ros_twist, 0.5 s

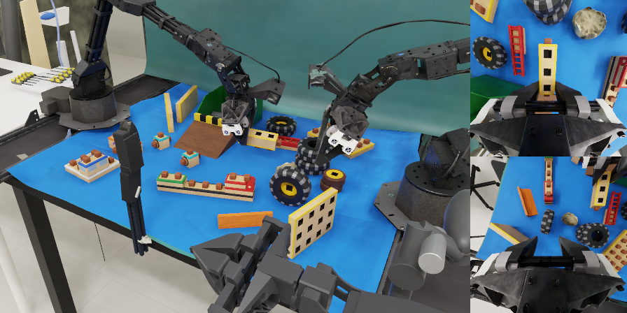R -71 -250 133, -15 47 -87, 95 32 0, 48. L 35 -26 62, 20 -14 -97, -96 -23 -16, 31. Camera -777 -448 546, 75 42 -51, 49 -87 0

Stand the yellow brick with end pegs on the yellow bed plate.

right_twist: {linear: {x: 0.000, y: 0.000, z: 0.000}, angular: {x: 0.00, y: 0.00, z: 0.00}}
right_gripper: {position: 0.048}
left_twist: {linear: {x: -0.027, y: 0.020, z: 0.097}, angular: {x: 0.82, y: -0.97, z: -0.97}}
left_gripper: {position: 0.000}
